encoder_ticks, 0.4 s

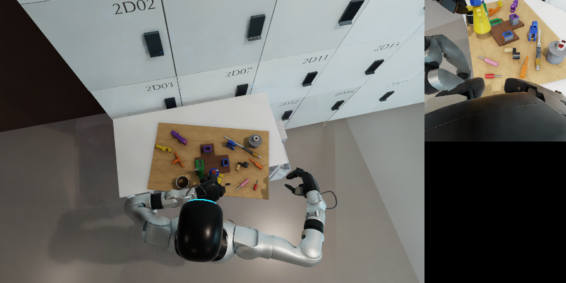R joints 30 -90 -6 8 48 -3 15, 238 -318 156, 15 81 -57, 97 -23 -8, 24, tips -27 69 135, -27 100 127, -55 42 57. L joints -28 44 -64 -38 94 -3 -14, 212 -18 122, 51 -8 -86, -10 -99 3, 12, tips 24 72 126, 29 93 125, 56 43 50. Camera -14 -21 1181, 36 2 -93, 8 -100 1
2394,1029,1983,2142,2593,2010,2217,24,-27,69,135,-27,100,127,-55,42,57,1726,2552,1320,1616,3122,2013,1888,12,24,72,126,29,93,125,56,43,50

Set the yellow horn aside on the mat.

2394,1029,1983,2142,2593,2010,2217,30,-27,70,135,-27,100,127,-55,42,57,1602,2561,1448,1560,2911,2018,1775,0,24,72,126,29,93,125,56,43,50
